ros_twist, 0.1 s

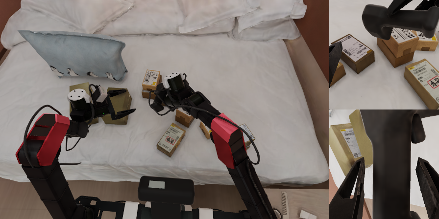R 468 64 251, 52 54 -66, -29 -62 -73, 44. L 415 187 292, 49 -87 -11, -87 -49 3, 100. Camera 3 -6 919, 52 6 -85, 8 -100 -2

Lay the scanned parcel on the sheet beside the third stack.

right_twist: {linear: {x: -0.016, y: 0.017, z: -0.038}, angular: {x: -0.11, y: -0.03, z: 0.10}}
right_gripper: {position: 0.000}
left_twist: {linear: {x: -0.035, y: 0.028, z: 0.059}, angular: {x: -0.01, y: -0.08, z: -0.02}}
left_gripper: {position: 0.101}
